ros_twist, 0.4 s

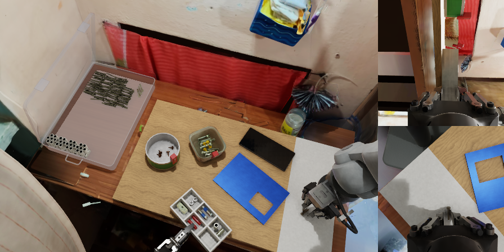R 256 -344 45, 0 0 -100, 96 29 0, 18. L 299 -27 48, 49 -87 0, 1 0 100, 30. Camera 123 27 896, 49 -14 -86, -27 -96 0

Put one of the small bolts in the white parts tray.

right_twist: {linear: {x: 0.001, y: 0.002, z: -0.005}, angular: {x: 0.00, y: 0.00, z: 0.00}}
right_gripper: {position: 0.017}
left_twist: {linear: {x: 0.000, y: 0.000, z: 0.000}, angular: {x: 0.00, y: 0.00, z: 0.00}}
left_gripper: {position: 0.000}
